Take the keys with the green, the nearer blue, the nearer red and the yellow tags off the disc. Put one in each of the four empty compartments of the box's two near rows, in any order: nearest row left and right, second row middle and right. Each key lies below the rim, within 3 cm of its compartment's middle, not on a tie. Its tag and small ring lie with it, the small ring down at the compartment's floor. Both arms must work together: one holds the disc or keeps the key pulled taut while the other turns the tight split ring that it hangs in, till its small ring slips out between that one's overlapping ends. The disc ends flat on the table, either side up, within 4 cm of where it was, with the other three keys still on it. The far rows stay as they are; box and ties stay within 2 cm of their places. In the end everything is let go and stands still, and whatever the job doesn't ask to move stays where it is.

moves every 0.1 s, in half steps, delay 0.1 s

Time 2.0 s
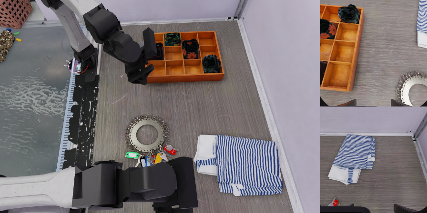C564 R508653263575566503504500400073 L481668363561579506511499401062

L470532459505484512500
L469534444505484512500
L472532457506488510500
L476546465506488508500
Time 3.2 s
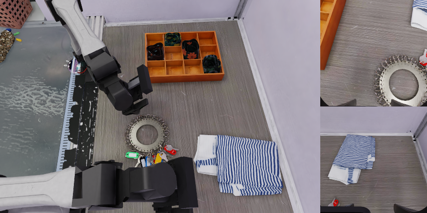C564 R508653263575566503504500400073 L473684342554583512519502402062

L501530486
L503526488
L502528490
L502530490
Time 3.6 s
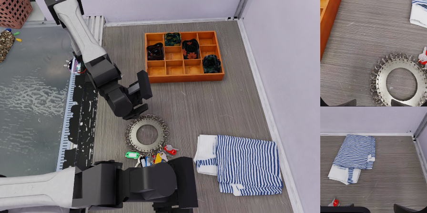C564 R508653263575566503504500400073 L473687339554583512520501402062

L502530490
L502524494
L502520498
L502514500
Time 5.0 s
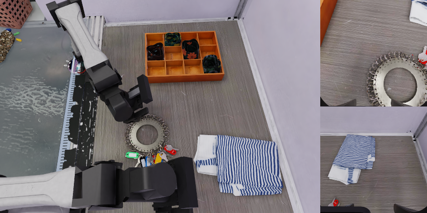C564 R508653263575566503504500400073 L473690338554583513520502402062

L500506502
L500506502
L500506502
L500506502
L500506502
hold
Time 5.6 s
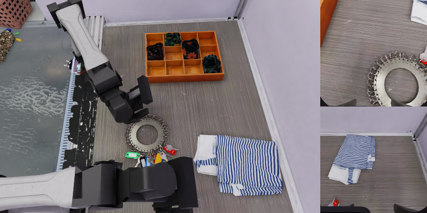C564 R508653263575566503504500400073 L473691338554583514521503402062

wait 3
L502506500
L504510500
L508514498
L510518500
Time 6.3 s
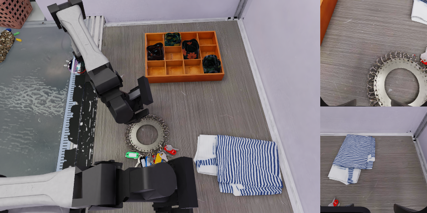C564 R508653263575566503504500400073 L474692337554583514521503402062

L510516502
L508518502
L508520504
L510524506
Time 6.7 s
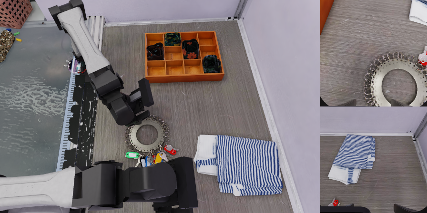C564 R508653263575566503504500400073 L474693336555583513521501402062

L512526511
L509524512
L509524512
L509524512
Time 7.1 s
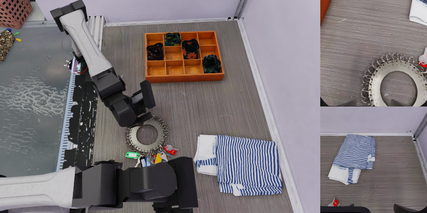C564 R508653263575566503504500400073 L476695335555582513521501402062

L510526510
L509528512
L507526512
L505526512
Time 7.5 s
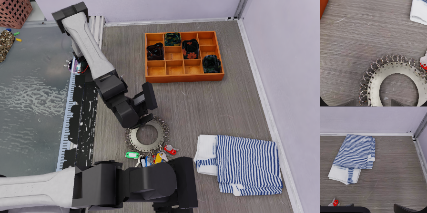C564 R508653263575566503504500400073 L477698335555582513521501402062

L505526512
L503524512
L501524514
L501526514
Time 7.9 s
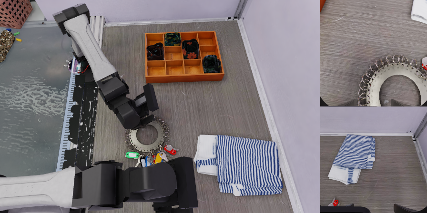C564 R508653263575566503504500400073 L478700335555582513521501402062

L501528514
L501528512
L501528512
L501528512
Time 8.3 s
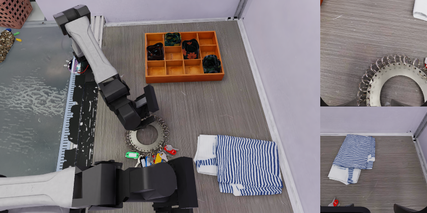C564 R508653263575566503504500400073 L479702335555582513521501402062

L501528514
L499528514
L499524512
L499518512
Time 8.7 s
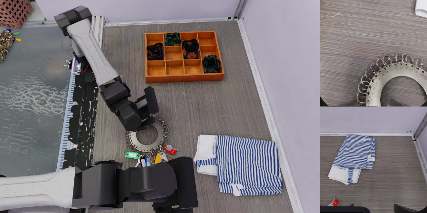C564 R508653263575566503504500400073 L479705335555582513521501402062

L499514512
L499512512
L499512512
L499512512
L499512512
L499512512
L497512512
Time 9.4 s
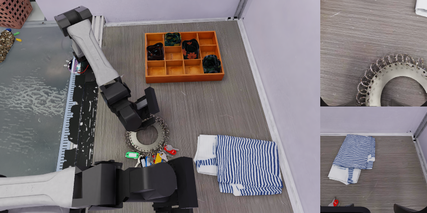C564 R508653263575566503504500400073 L479705335556582513521501402062

L496510510
L494508506
L496502500
L500500500500500500500
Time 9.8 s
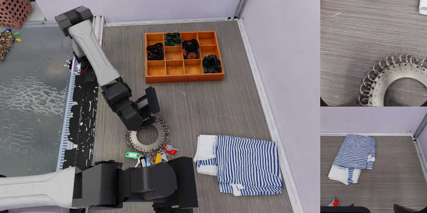C564 R508653263575566503504500400073 L479706337555582514521503402062

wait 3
L500500500500500500460
L500498500500500500460
L500498500500500500460
L498500502500500502470
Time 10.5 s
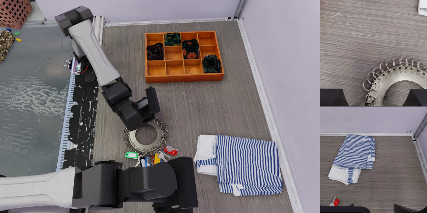C564 R508653263575566503504500400073 L480706337556582514521502402030

L498500502500500502472
L496500502500500502472
L496500502500500502472
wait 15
R500500500500500500460 L498488504
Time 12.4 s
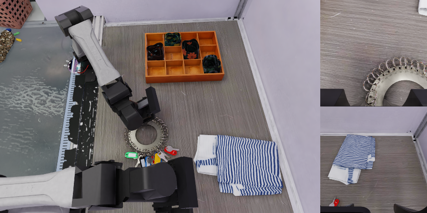C564 R508653263575566503504500400073 L480706337555582514521502402029

R500500500500500500460 L498478508
R500500500500500500460 L498466510
R500500500500500500470 L499458512
R481504523500492504491 L504452510
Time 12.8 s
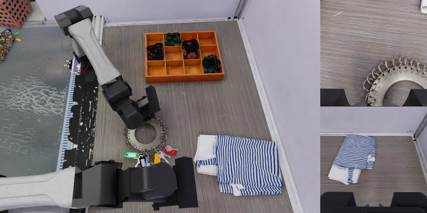C564 R508653263575566503504500400017 L479706338554583514521503402029

R462508548498486506500 L510446506498502494490
R456510552498484508500 L514446501496502492490
R443518557497482512500 L522440503494506490490
R438532551497484518500 L530434507493510488490
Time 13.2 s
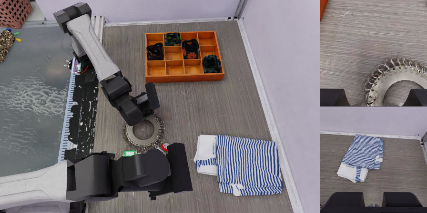C564 R505651271575565510513499401004 L477703342550585517520507402029

R442540541495488520500 L532434505493510486490
R436542547495488522500 L532434509493512486490
R434540549493486522500 L532438509495514488490
R438536543493490520500 L528444507495514488490
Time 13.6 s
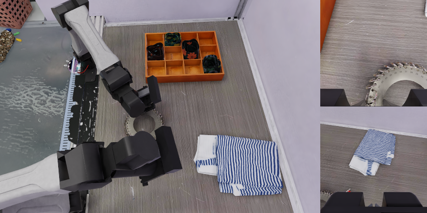C564 R498652280571568517524499403004 L478698345551585514516507402029

R438536543493488520500 L531440511493514486490
R436536543493488520500 L533438514493516486490
R442534537493490518500 L534442508491516486490
R440536541493490518500 L540442510489518483490
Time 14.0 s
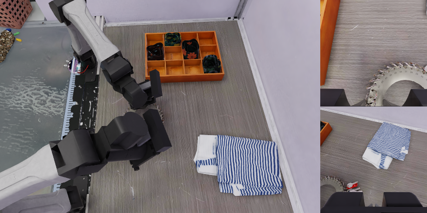C564 R490654290565572523534500406004 L479694351550586513510509401029

R440536543491490516500 L541446514489522483490
R446536538491492516500 L541450512489520483490
R448542542491494514500 L545448512487522483490
R450548544491496514500 L550446510487526481490
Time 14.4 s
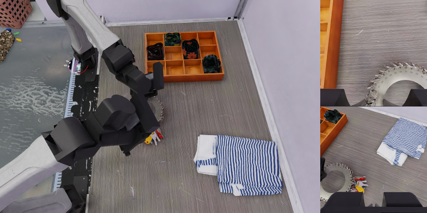C564 R483655299560574529543500410004 L481692357550586509503509400029

R458550536489500514500 L546448506487524481490
R458554544489498514500 L548446510487524481490
R460554546489500512500 L550446510487526481490
R466550538490500510500 L546450508487524481490
